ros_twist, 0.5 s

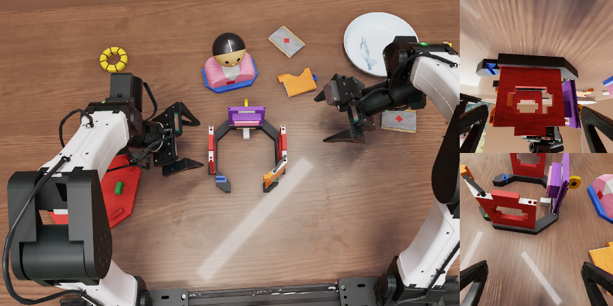R 356 -154 95, -2 77 -64, 100 7 5, 92. L 322 120 80, 6 -71 -70, 100 6 2, 92. Camera 30 52 850, 33 0 -94, -6 -100 -2

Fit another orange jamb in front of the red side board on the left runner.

right_twist: {linear: {x: 0.050, y: -0.051, z: 0.007}, angular: {x: -0.65, y: -0.07, z: 0.03}}
right_gripper: {position: 0.093}
left_twist: {linear: {x: 0.001, y: 0.001, z: 0.002}, angular: {x: 0.00, y: -0.01, z: 0.01}}
left_gripper: {position: 0.093}
